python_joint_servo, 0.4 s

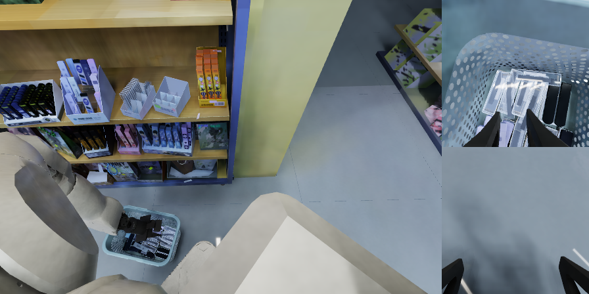R joints -15 -7 3 7 0 29 0, 473 -328 52, 77 -6 -63, 3 -99 13, 89. L joints -1 61 -87 -68 37 -29 -3, 78 428 131, 36 -44 -82, -77 -64 1, 24. Torso joints -613. Base. Head 40 58. Camera 106 86 1156, 41 35 -84, 65 -76 0
right.servo_j([-0.264, -0.123, 0.055, 0.124, 0.003, 0.500, 0.008])
right.gripper.move(0.089)
left.servo_j([-0.019, 1.070, -1.525, -1.179, 0.642, -0.502, -0.055])
left.gripper.move(0.024)
torso.move(-0.613)
base.move(0.000, 0.000, 0.000)
head.move(0.703, 1.016)

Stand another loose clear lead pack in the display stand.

left.servo_j([-0.023, 1.038, -1.520, -1.123, 0.661, -0.530, -0.042])
